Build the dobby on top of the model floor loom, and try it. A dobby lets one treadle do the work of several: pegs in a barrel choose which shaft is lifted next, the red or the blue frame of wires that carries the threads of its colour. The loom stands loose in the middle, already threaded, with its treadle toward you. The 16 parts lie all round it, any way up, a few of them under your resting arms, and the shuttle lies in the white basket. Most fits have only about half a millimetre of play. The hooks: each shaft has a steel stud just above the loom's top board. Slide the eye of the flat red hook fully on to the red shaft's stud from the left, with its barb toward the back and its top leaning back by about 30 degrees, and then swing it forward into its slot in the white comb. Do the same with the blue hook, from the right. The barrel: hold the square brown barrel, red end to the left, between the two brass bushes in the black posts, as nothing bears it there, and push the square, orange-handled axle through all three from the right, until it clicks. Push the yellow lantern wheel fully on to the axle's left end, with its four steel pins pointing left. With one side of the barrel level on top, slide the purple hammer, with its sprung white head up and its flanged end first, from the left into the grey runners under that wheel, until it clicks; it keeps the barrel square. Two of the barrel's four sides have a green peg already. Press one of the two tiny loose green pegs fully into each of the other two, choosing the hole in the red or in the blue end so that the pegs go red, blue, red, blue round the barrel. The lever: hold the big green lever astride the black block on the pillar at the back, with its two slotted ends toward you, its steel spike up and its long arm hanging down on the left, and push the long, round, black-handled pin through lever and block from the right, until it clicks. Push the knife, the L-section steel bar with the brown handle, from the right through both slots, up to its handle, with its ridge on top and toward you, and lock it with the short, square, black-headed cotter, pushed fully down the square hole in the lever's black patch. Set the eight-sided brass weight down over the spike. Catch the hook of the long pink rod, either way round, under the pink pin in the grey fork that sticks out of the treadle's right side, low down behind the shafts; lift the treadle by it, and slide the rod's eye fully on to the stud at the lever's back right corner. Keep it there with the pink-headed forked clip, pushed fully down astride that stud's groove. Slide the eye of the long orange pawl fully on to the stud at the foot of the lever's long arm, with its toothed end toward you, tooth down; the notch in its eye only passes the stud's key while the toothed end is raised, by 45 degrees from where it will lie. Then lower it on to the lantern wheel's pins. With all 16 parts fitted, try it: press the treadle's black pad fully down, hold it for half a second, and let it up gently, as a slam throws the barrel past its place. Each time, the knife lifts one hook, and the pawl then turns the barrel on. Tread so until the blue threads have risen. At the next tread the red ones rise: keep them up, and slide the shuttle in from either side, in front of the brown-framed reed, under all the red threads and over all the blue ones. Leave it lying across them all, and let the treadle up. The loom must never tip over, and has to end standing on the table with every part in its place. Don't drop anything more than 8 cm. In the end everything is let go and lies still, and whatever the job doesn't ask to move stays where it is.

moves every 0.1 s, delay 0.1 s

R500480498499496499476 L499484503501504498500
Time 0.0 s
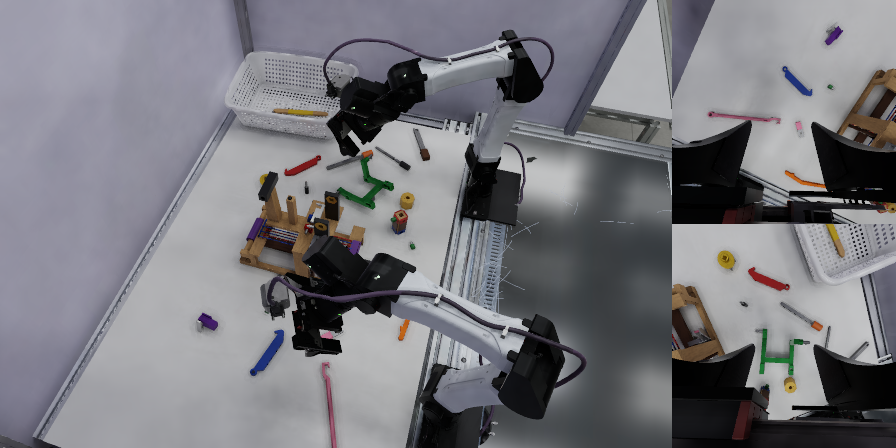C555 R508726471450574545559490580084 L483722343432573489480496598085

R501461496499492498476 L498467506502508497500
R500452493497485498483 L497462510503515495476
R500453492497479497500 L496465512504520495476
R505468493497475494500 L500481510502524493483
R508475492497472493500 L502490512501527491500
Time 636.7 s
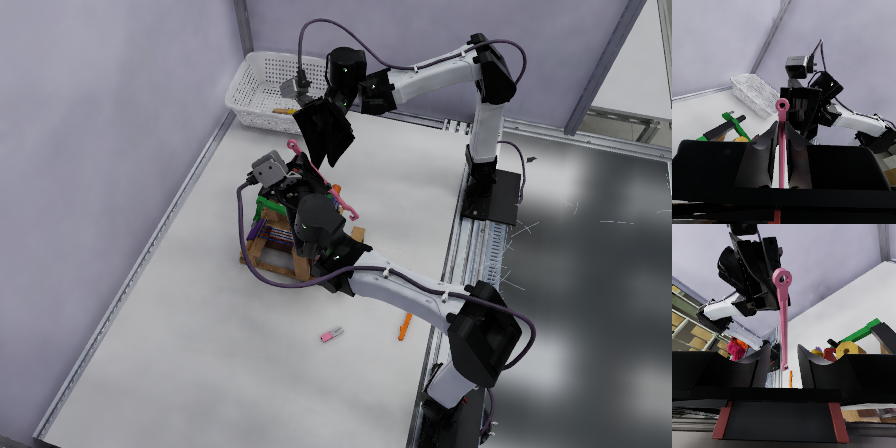C555 R491683412465496406426562525037 L482671409476482595583445510010

L499503499
L498503499
L498503499
L499503499
L499503499
L499503499
L499503499
L499503500
L500503500
L500503500
L500503500
L499503500
L500503500
L499502500
L500502500
hold
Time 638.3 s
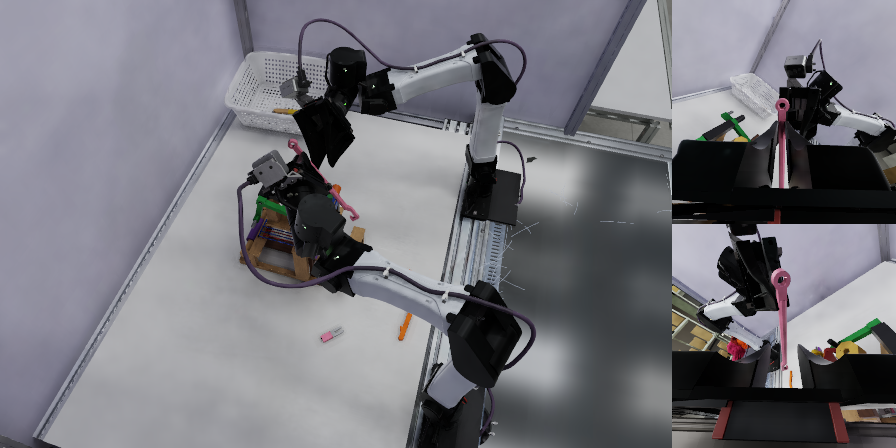C555 R491683412465496406426562525037 L483671409476482596583445510010

hold
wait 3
R499500495
R497500491
R496500487
R495500484
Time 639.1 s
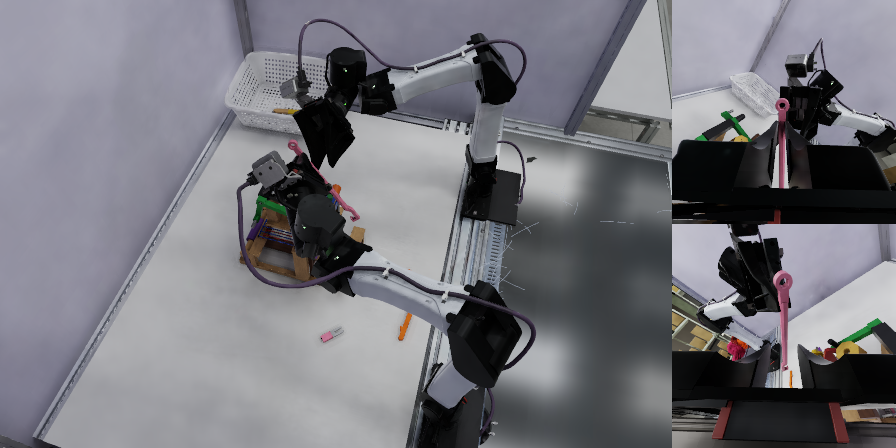C555 R492683411466496406426562525037 L483672409476483596582444510010

R494500487
R491499489
R490498490
R491496491
R492494491500501503500
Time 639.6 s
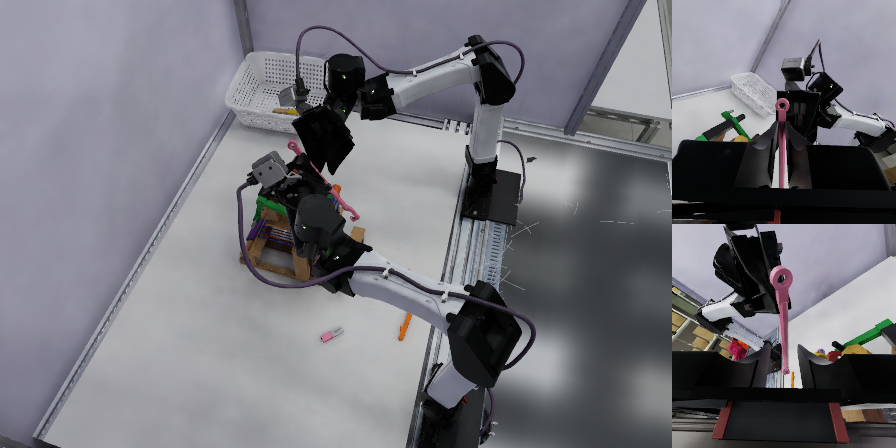C555 R491684407466497406427564524037 L483672409476483596582444510010

R492493491500501503500
R492493491500501504500
R492494491500501503500
R493494493500501503500
R493494494500501503500
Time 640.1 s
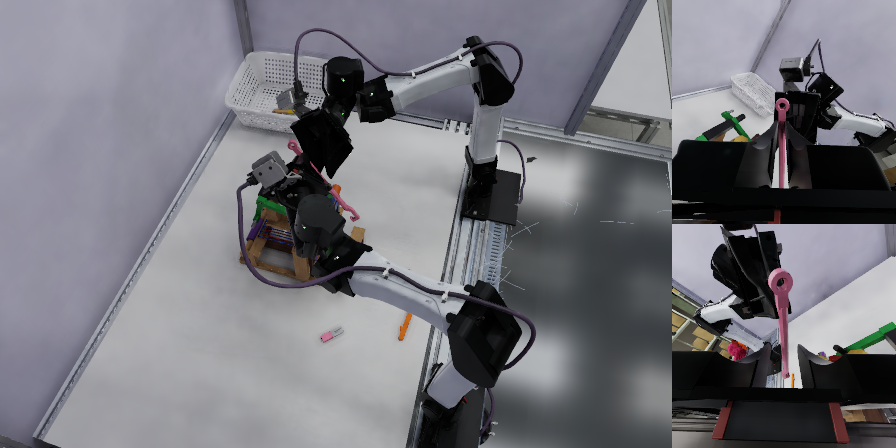C555 R491684405466497406427564524037 L482672409476483596582444511010

R494493495500501503500
R494494495500501503500
R494494496500501503500
R494494496500501503500
R495495496500500503500
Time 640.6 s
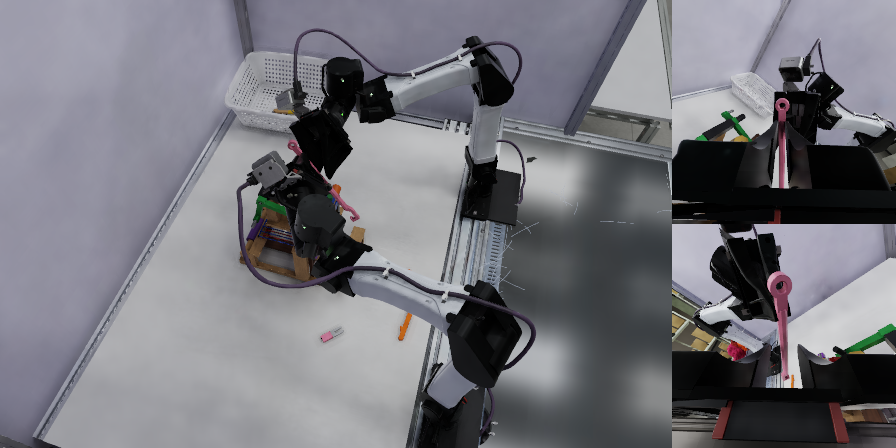C555 R490684405465497406427563525037 L482672409476483596582444511010

R497497498
R499499499
hold
hold
R500499500500500500463
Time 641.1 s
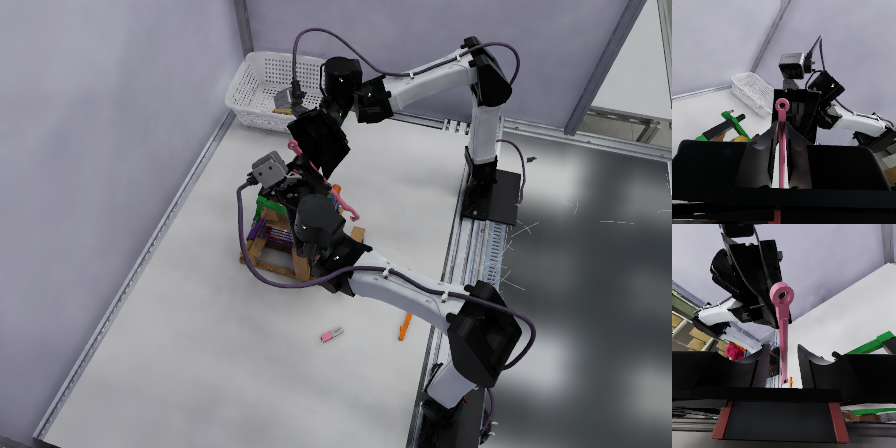C555 R489683404465496406426562525037 L482672409476483596582444511010

R500499500500500500463
R500499500500500500478
R500499500500500500491
R500499500500500500491
R500499500500500500491
L500500500500500500526
L500499500500500500526
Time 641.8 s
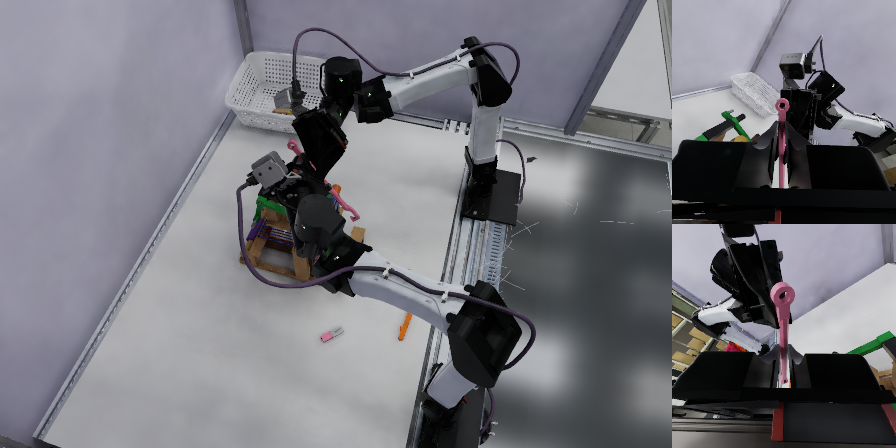C555 R489683404465496406426562525010 L482672409476483596582444511010

L500500500500500500523
hold
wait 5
L501500495
L502501491
L503502488
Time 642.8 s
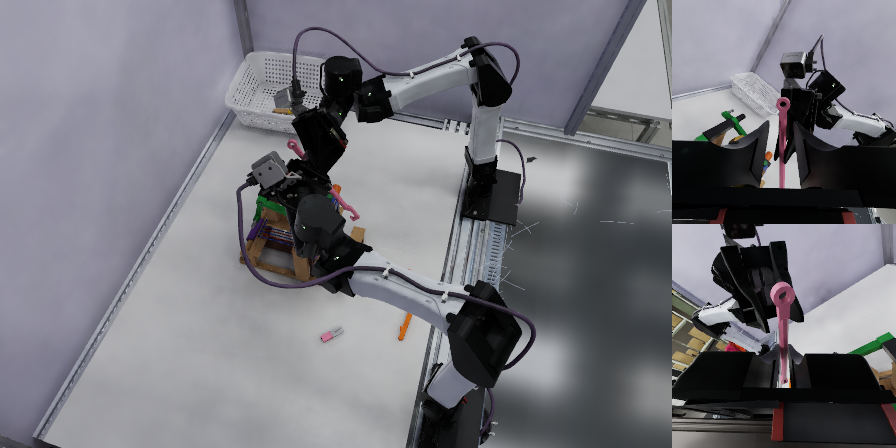C555 R489683404465496406425562525010 L483672409476483596582444511034

L502500489
L501498489
L502499490
L503500489
L503500488
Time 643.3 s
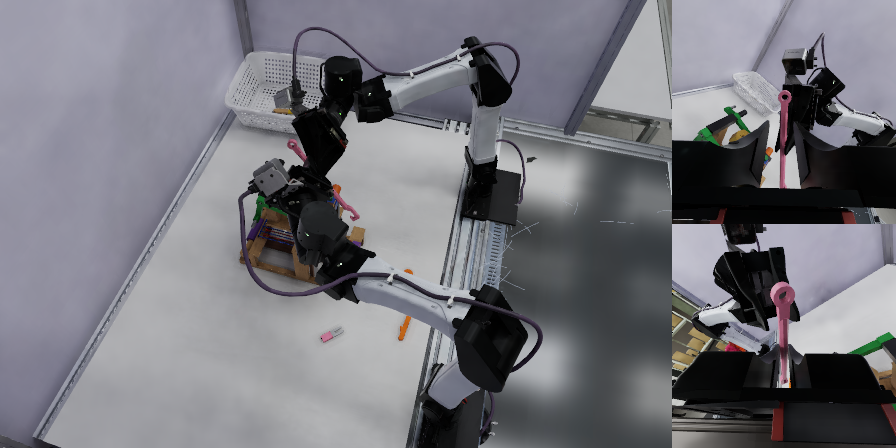C555 R489683404465496406425562525010 L483673406475484595581443512034

L503498490
L502497492
L502498495
L501498497
L500499497
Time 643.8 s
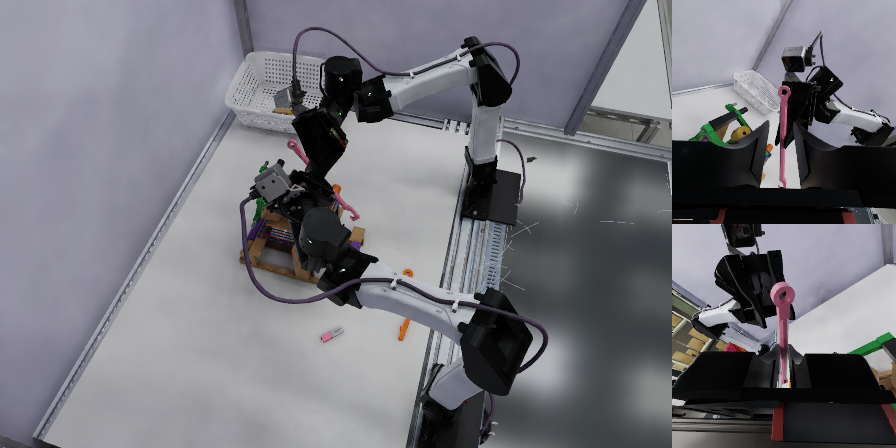C555 R489683404465496406425562525010 L484673404475483595581443512034

L500498497
L500498497
L500499498
hold
hold
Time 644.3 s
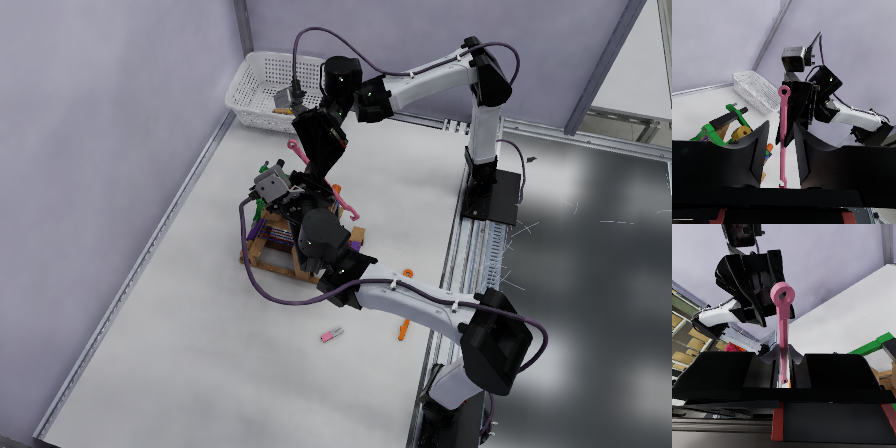C555 R489683404465496406425562525010 L484673403475483595582444511034

hold
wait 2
R505507513
R509513527500501500491
R511515533
R513508542499502501491
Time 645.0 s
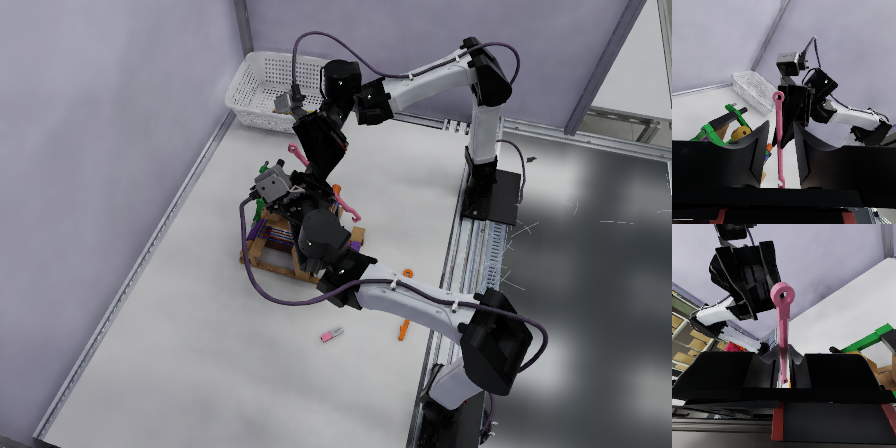C555 R489688407464498407428564526010 L484673403476483596582444510034

R516496543499502504491
R520494544499501505491
R520495545499500503491
R518500544498500500491
R517503544498499498491
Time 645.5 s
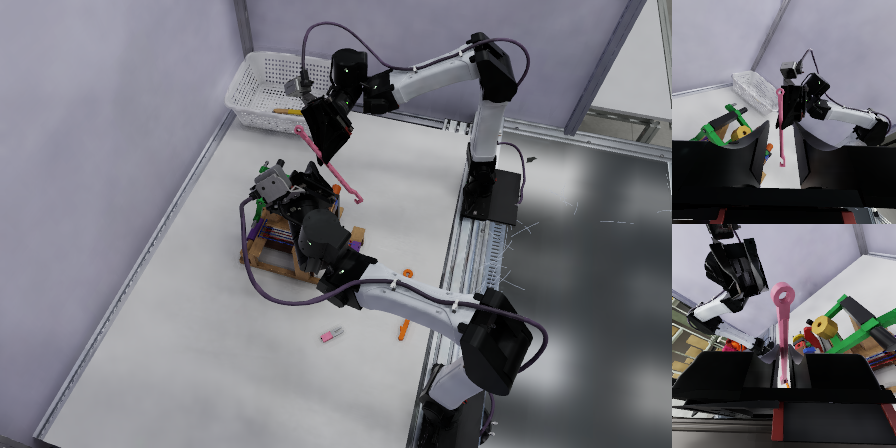C555 R491692424457498410431566531010 L484673403476483596582444510034

R516502529499498498491
R515501529498498497491
R514503531498498495491
R514508538497498492491
R512506530498498494491
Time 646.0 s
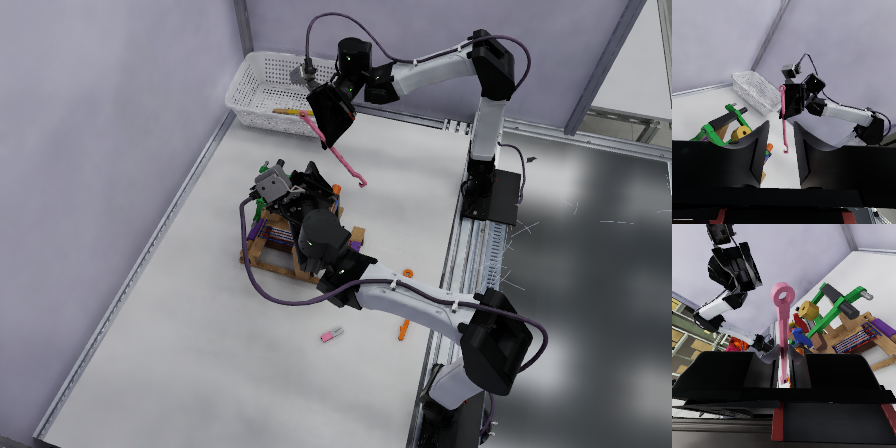C555 R493694438455499411435569532010 L484673403476483596582444510034

R507512530496498490491
R503517530495497487491
R499522536494498484491
R488524536495499486491
R481523529497500491491
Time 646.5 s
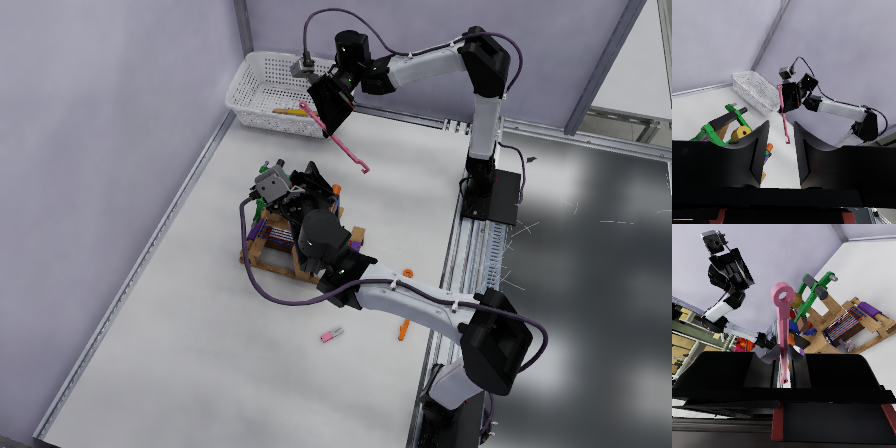C555 R492700452452501412445578531010 L484673403476483596582444510034

R478523519498499495491
R475524503502499501491
R472522492506500508491
R472516486509501512491
R471511479513502517491
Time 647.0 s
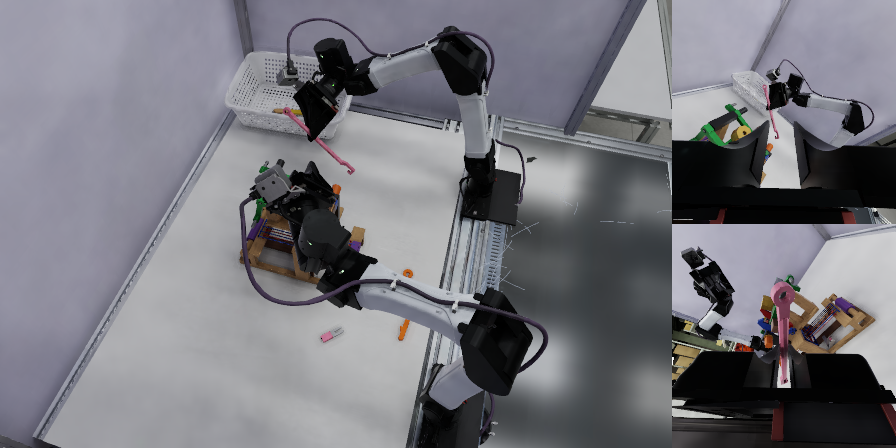C555 R482711457450504413451581532010 L484673403476483596582444510034

R469507479515504522491
R470504479516506525491
R471503478516507527491
R475502480515507526491
R479503482514507525491
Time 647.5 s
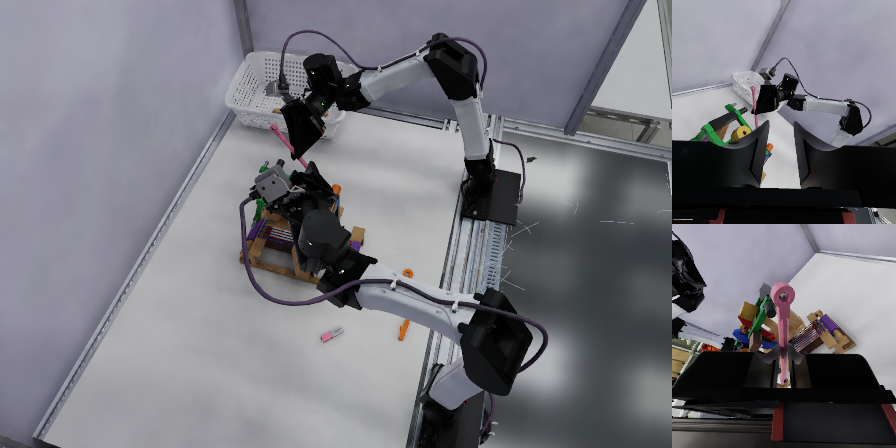C555 R473715446446507416437563545010 L484673403476483596582444510034

R484505484512507522491
R487505485510507521491
R491504487508506518491
R493503488507505517491
R495502491505504514491
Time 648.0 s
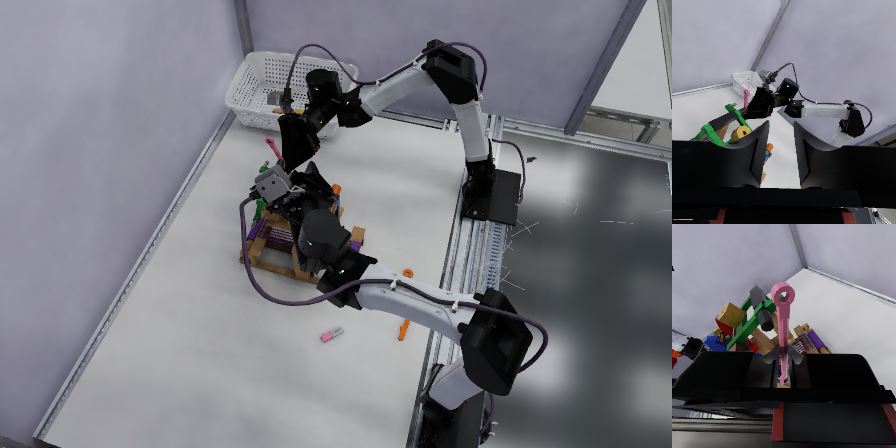C555 R468718439440505420429543556010 L484673403476483596582444510034

R497503493504503511491
R499505494503502509491
R499507495502501506491
R500509495501500505491
R500510495501500504491
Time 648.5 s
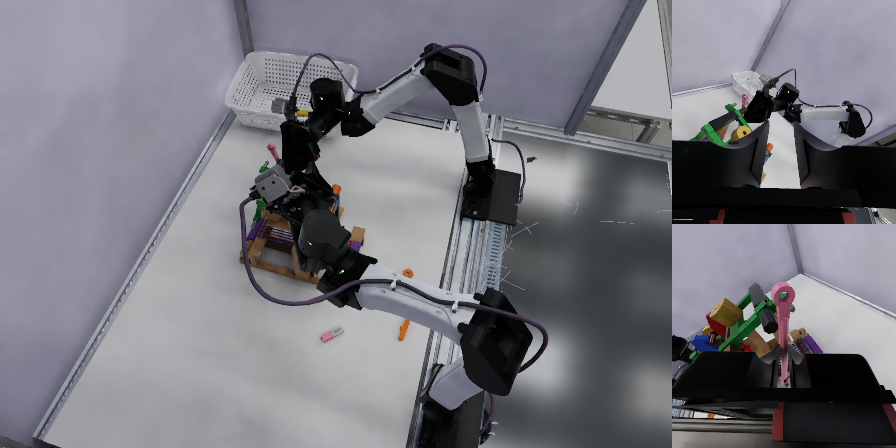C555 R467719436438503422427535559010 L484673403476483596582444510034

R501512495501500503491
R501511495
R501508496501500503491
R501508496500500503491
R501509496500500503491
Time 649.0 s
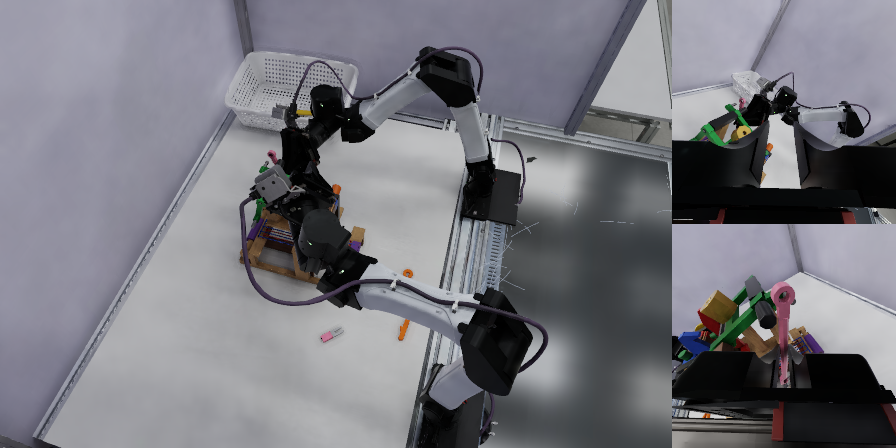C555 R467723434438503422427534559010 L484673403476483596582444510034

R501508496
R501506497
R501503498
hold
R502502499
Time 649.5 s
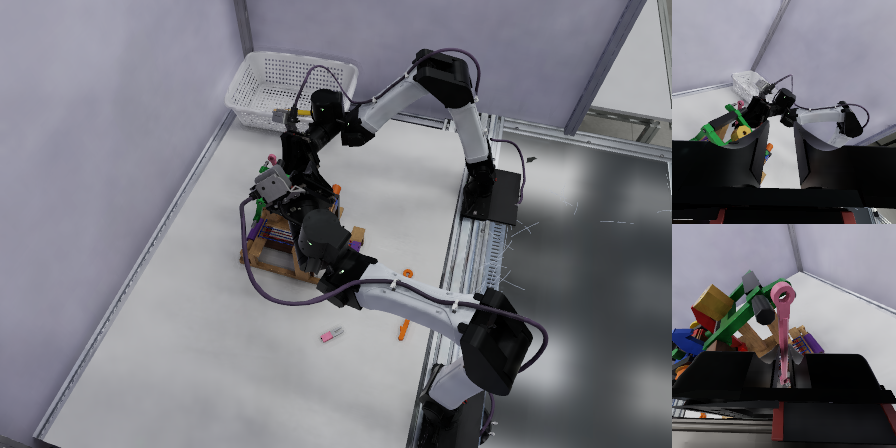C555 R467724433437502422427533560010 L484673403476483596582444510034

R502502499
hold
hold
hold
hold
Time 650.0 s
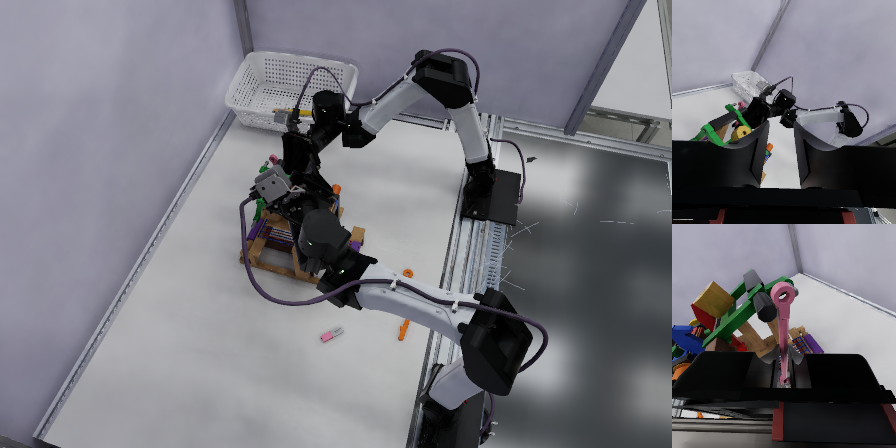C555 R467725433437501422426532560010 L484673403476483596582444510034

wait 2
R500502500
R500503500
R500504500
R500504500
R500504500
R501504499
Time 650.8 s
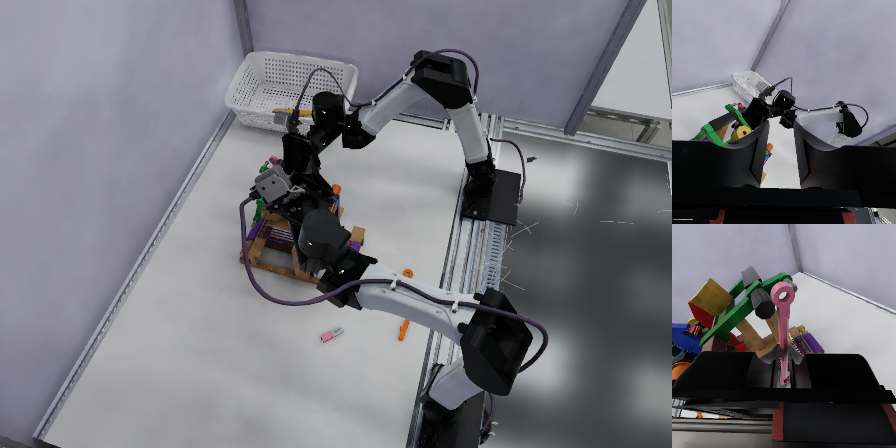C555 R467726433437502422426532560010 L484673403476483596582444510034

R501505499
R501505499
R501505499
R502505498
R501504499
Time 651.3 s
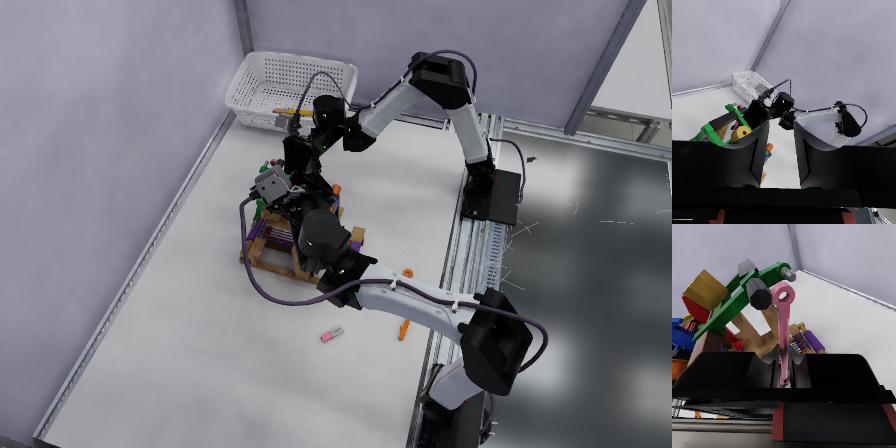C555 R468728433437502422427532560010 L484673403476483596582444510034

R501503499
R500502499
R500502500
R500502500
R500503500
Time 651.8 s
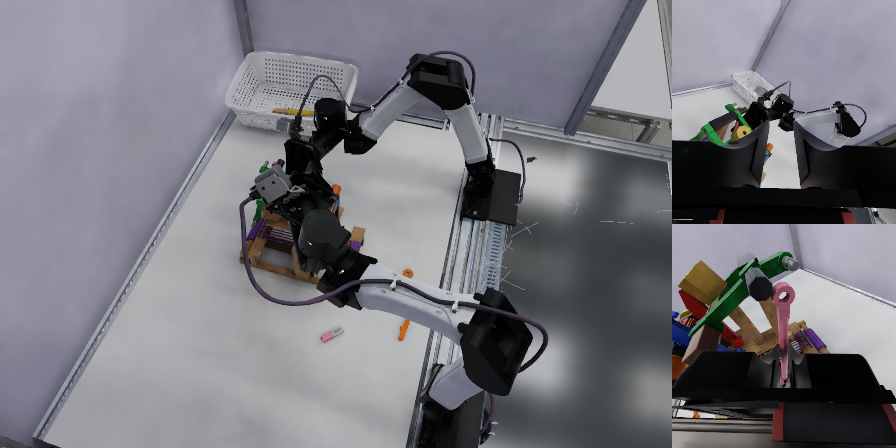C555 R468730432437502422426532560010 L484673403476483596582444510034

R501503500
R501503499
R501503499
R500502499
hold
